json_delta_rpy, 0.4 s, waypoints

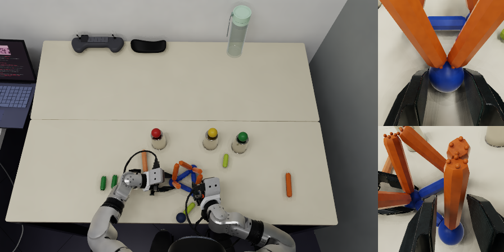R 265 -28 71, 80 33 -50, 21 -94 -28, 30. L 284 61 20, 4 -87 -48, -100 -4 -1, 34. Camera 39 2 1020, 42 -1 -91, -4 -100 -1

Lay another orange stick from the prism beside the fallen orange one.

{"right": {"position": {"x": 1.5, "y": -0.2, "z": 0.7}, "rotation": {"roll": -0.2, "pitch": -0.2, "yaw": 0.0}, "grip": 0.00}, "left": {"grip": 0.00}}
